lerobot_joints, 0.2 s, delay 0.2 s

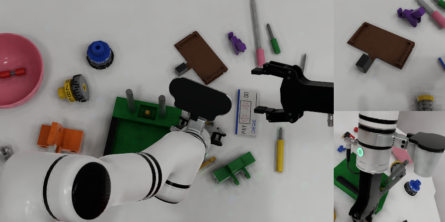R joints 69 79 -65 63 -90 -80 -22, 393 -173 175, 35 77 -53, 80 4 60, 62. L joints -97 -127 14 -46 114 -25 -92, 388 -88 19, 43 -23 -87, -47 -88 0, 19. Camera 102 9 1035, 30 -3 -95, -9 -100 0
{"right_j1.pos": 69.3, "right_j2.pos": 79.0, "right_j3.pos": -65.4, "right_j4.pos": 62.9, "right_j5.pos": -89.6, "right_j6.pos": -80.0, "right_j7.pos": -22.2, "right_grip.pos": 100, "left_j1.pos": -97.4, "left_j2.pos": -126.6, "left_j3.pos": 14.2, "left_j4.pos": -45.7, "left_j5.pos": 114.4, "left_j6.pos": -24.5, "left_j7.pos": -91.7, "left_grip.pos": 31}

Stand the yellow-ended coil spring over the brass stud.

{"right_j1.pos": 69.3, "right_j2.pos": 79.0, "right_j3.pos": -65.4, "right_j4.pos": 62.9, "right_j5.pos": -89.6, "right_j6.pos": -80.0, "right_j7.pos": -22.2, "right_grip.pos": 100, "left_j1.pos": -105.0, "left_j2.pos": -115.1, "left_j3.pos": 10.5, "left_j4.pos": -63.5, "left_j5.pos": 118.5, "left_j6.pos": -28.5, "left_j7.pos": -99.9, "left_grip.pos": 0}
